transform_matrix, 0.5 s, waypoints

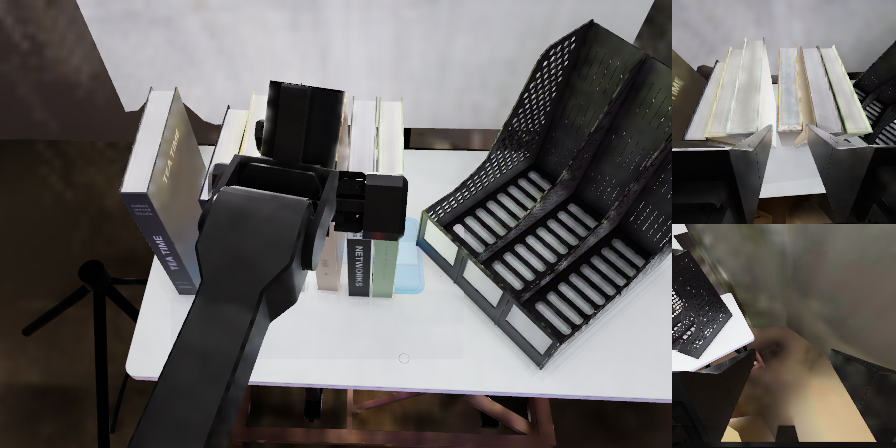R 358 -255 288, 76 -1 -65, -2 -100 -1, 86. L 386 412 246, 60 33 -73, 47 -88 -1, 37. Camera 106 180 736, 44 33 -84, 56 -83 -3
right matrix: 0.645 -0.020 0.764 0.358 -0.023 -1.000 -0.007 -0.255 0.764 -0.013 -0.645 0.288; gripper: 0.086
left matrix: 0.644 0.471 0.603 0.386 0.336 -0.882 0.331 0.412 0.688 -0.011 -0.726 0.246; gripper: 0.037

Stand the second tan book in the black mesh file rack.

right matrix: 0.644 -0.021 0.765 0.358 -0.024 -1.000 -0.008 -0.255 0.765 -0.013 -0.644 0.288
left matrix: 0.645 0.470 0.603 0.405 0.335 -0.883 0.330 0.422 0.687 -0.011 -0.726 0.224; gripper: 0.036
